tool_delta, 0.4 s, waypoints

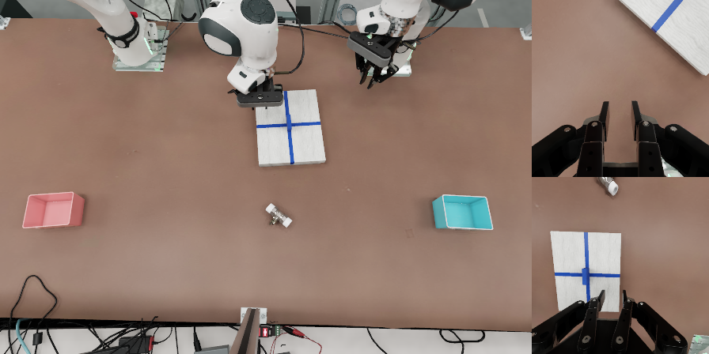R -18 758 495, -1 100 2, -100 -1 -6, 40. L 317 703 544, -1 98 -18, -68 13 72, 26. Camera 933, 0 95 31, 100 0 0

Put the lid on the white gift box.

R491505501501496498501 L500500500500500500499
